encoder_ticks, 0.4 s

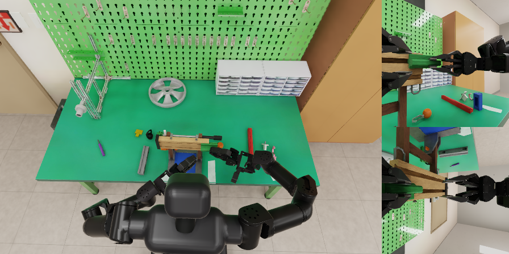R joints -55 -65 83 -94 37 -38 -30, 437 -119 269, 29 96 0, -1 1 100, 18. L joints -3 47 -53 -131 -61 17 -1, 383 -18 266, 68 -73 3, 3 -2 -100, 34. Camera -151 -29 1428, 54 2 -84, 4 -100 0
1421,1306,2991,979,2464,1616,1705,18,2009,2581,1440,555,1350,2245,2036,34

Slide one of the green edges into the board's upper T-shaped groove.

1422,1314,2992,971,2461,1629,1715,14,2009,2581,1440,555,1350,2245,2036,34
